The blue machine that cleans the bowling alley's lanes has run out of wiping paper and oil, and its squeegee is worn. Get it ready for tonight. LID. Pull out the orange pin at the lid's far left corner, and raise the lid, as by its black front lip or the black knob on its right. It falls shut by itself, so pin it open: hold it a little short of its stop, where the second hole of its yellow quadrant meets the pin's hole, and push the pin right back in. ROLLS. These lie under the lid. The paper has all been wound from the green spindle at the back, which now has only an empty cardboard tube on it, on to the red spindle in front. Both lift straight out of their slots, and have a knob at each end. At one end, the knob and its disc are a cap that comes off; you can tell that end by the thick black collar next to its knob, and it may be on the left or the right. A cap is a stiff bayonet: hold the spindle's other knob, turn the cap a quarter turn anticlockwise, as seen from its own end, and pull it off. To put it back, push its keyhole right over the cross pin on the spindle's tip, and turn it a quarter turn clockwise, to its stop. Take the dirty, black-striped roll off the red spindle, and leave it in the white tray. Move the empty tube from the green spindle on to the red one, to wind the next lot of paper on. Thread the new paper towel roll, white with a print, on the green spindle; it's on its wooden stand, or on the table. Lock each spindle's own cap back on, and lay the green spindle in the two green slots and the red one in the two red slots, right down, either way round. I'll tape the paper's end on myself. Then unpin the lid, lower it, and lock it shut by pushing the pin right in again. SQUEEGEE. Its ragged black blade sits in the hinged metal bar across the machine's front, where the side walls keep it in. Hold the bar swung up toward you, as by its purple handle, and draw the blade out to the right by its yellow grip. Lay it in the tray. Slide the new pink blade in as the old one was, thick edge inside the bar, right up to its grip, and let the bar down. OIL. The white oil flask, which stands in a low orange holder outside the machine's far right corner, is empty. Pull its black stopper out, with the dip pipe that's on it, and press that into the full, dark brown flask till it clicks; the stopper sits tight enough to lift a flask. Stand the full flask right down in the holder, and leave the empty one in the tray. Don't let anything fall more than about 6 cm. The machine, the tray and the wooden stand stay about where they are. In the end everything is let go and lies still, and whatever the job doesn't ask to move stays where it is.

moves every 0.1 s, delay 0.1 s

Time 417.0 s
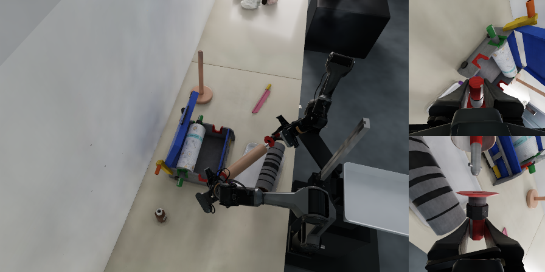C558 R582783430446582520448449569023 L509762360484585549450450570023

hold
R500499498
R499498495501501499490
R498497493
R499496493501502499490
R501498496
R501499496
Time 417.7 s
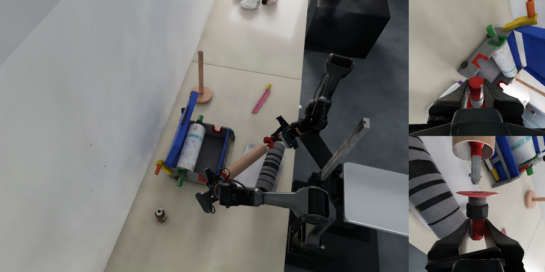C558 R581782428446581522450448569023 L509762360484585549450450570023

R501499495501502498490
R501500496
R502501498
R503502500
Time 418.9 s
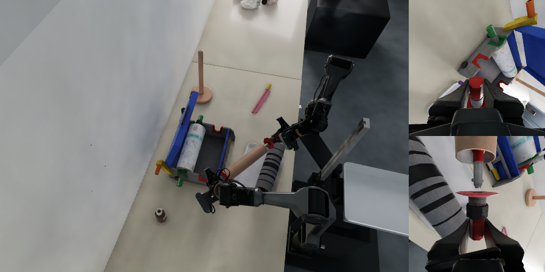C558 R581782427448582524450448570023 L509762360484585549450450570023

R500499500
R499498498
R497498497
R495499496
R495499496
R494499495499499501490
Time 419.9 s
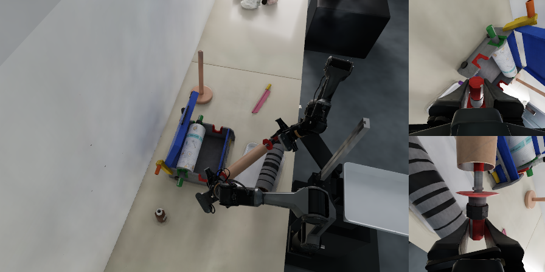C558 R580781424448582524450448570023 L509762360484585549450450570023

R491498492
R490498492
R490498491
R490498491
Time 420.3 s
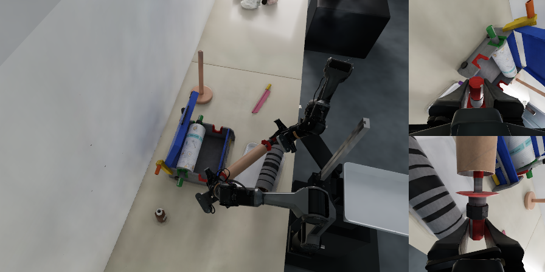C558 R577780423448582524450448569023 L509762360483585549450450570023

R490497490 L502501502
R490496489 L502501502
R492496490 L503501502
R493496491497498501490 L503501502
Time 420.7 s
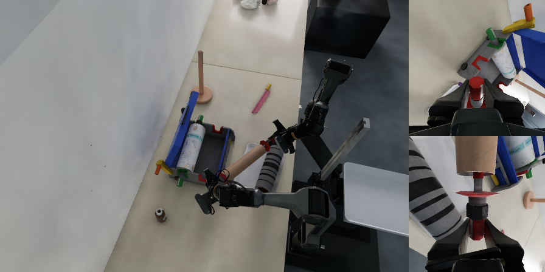C558 R576781423449582527451447569023 L508762359482585549450449570023

R494496491497498502490 L503501502
R494496491497498502490 L503501502
R494496491497498502490 L503501502
R494496491497498502490 L503501502
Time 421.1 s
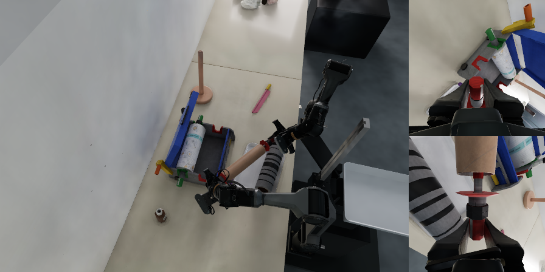C558 R576781423450582527451447569023 L508762359482585549450449570023

R494496491497498502490 L503501502
R495496491497498502490 L503501502
R495497492497498502490 L503501502
R496497492497498502490 L503501502
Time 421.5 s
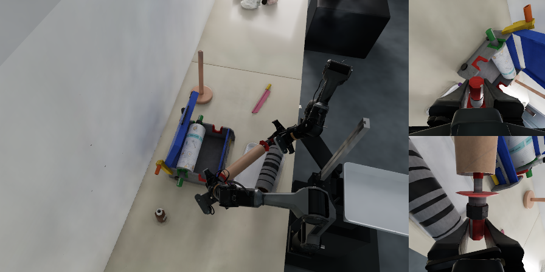C558 R576781423450582527451447569023 L508762359482585549449449570023

R496497493497498501490 L503501502
R497498495 L503501502
L502501501
R502501504
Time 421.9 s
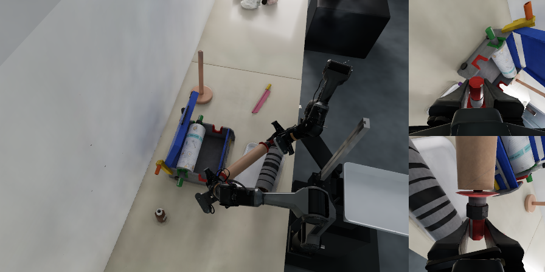C558 R574780420448582523450449570023 L508762360482585549450449570023

R502502504
R502502504
R502501503
R502501503
R501501503
R501501503
R501501503
R501501502
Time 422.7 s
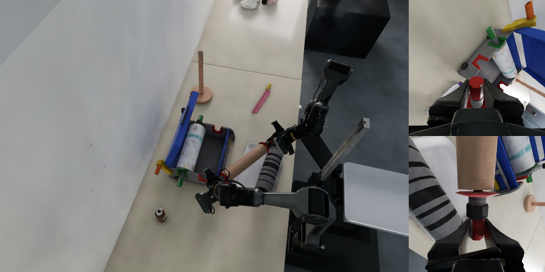C558 R575780420448582523450449570023 L508763360483585549450450570023

R501501502
R501500501498500498490 L499499500502500502490
R500500500495499496490 L498498500503500504490
R500500499492498493490 L498498499505501506490
R500501496490498492490 L497496499506502507490
R501501495489497491490 L497496499506502508490
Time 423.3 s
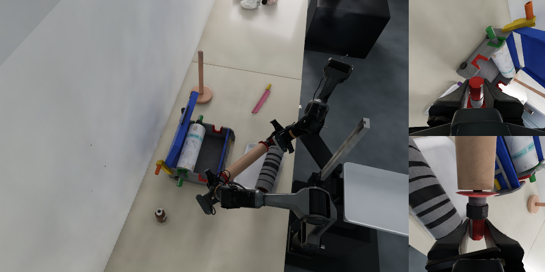C558 R574779421452586518446455571023 L509763360481583553451445568023

R502501496488498490490 L497496500506502508490
R502501496491499493490 L497496500504502506490
R501500496494499496490 L497496499502501505490
R501500496496500498490 L497496498501500503490
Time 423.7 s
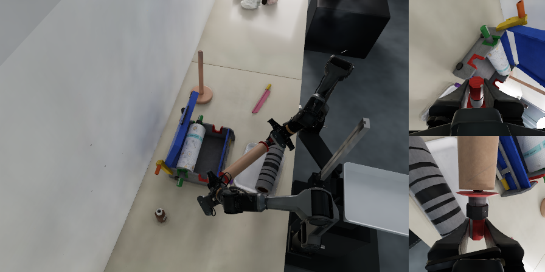C558 R575780421458590510441465573023 L509763360478579557455440566023

R500500496497501499490 L497497497
R500500496497501499490 L497497497
R501500496497501499490 L498498497
R500500496 L498498497
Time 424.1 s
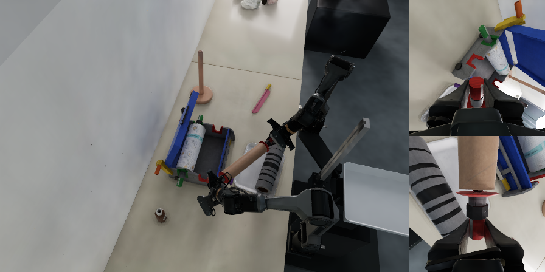C558 R575780420459591509441466573023 L509763360477578558456439566023

R500500497 L498498498
L498499498
L498499499
L498500499
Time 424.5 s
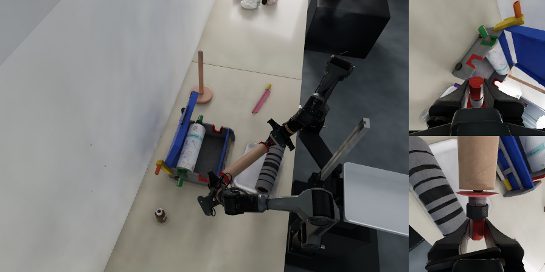C558 R575780420460591508441468574023 L509762360477578558456439566023

L498500499
L498500499
L498500499
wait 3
R501500500497499497490 L499500500502500503490
R501500500493498494490 L499499500504501505490
R502501500490497491490 L498499500506502506490
R503500500488496490490 L498499501507502507490
R505501501486496488490 L499498501508502508490
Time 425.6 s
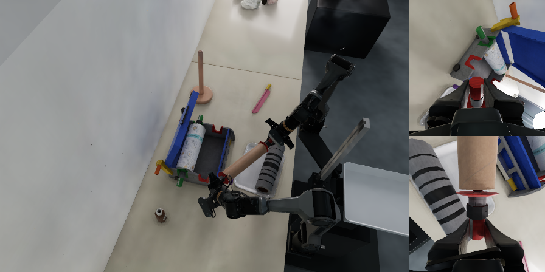C558 R575780420466594500438478576023 L508762360474575562459434563023

R507502502486495486490 L500498501509503509490
R507503501485495484490 L501498501510504510490
R508503500484495484490 L501498502510504510490
R509503500484495483490 L502498502510504510490
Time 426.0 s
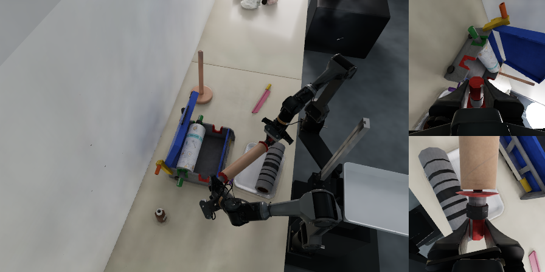C558 R575780419479596482434499575023 L508762360469565570466424556023

R510504499484494482490 L502498502510505510490
R511504499484494482490 L502498501509505510490
R512504498484494482490 L503498502509505510490
R514504498486495483490 L503500502508505508490
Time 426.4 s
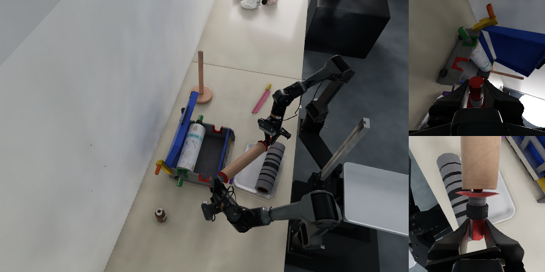C558 R575780419497593463432525569023 L508761360464552577477415547023

R514504499487495484490 L504501502508505507490
R515504499489496486490 L503501502506505506490
R515503500490497487490 L503501501505504505490
R516504501492497488490 L504501501504504504490
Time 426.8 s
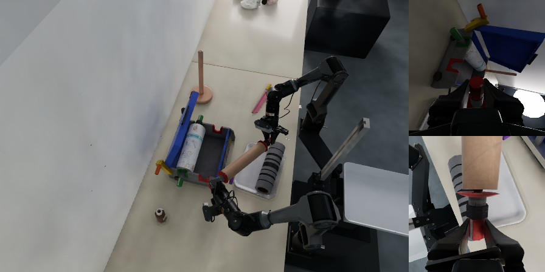C558 R575780419506588453433538563023 L508761361462544581484410541023

R517504502493497489490 L504502500504503503490
R513503500496498491490 L503502500502503502490
R511502497497499492490 L502501500501503501490
R510500494497499492490 L502500500501503501490
